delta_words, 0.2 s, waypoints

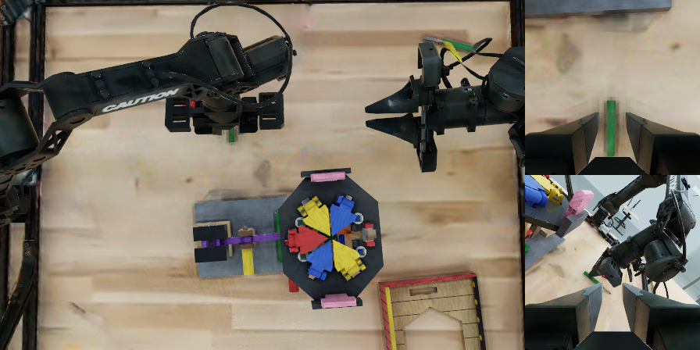R 138 707 121, -98 16 -7, -16 -65 74, 19. L -84 840 121, 0 97 -25, -100 0 -3, 29. Camera 870, -3 100 5, 100 3 0

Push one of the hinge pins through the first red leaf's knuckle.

R open 1 L down 4 near 1 tipaway 0 close 1
